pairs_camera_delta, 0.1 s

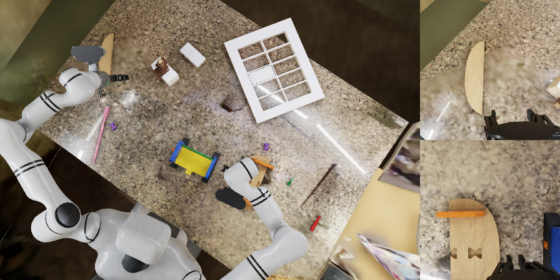R 85 124 1105, 0 11 99, -92 -39 4, 16. L -354 -238 1105, 2 -25 97, 100 0 -2, 61. Camera 1163, 1 -11 -99

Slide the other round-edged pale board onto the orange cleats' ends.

R: position x=+0 y=+0 z=+2 grip=-1 | L: position x=-18 y=-13 z=+9 rotation rx=+1.7 ry=-0.2 rz=+0.1 grip=+1
